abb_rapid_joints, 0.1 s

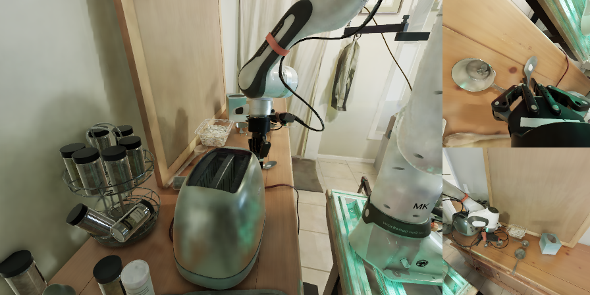R joints -17 0 -14 -146 16 132 -75, 353 -168 18, -9 29 -95, -52 80 29, 18. Camera 271 510 419, 27 -85 -44, -95 -30 -2
MoveAbsJ [-17.4,0.3,-14.0,-146.0,15.5,131.7,-74.9], vmax, fine, tool0;
g_MoveTo 18.4;

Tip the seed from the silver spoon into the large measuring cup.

MoveAbsJ [-17.4,0.3,-14.0,-146.0,15.4,131.7,-74.9], vmax, fine, tool0;
g_MoveTo 18.9;
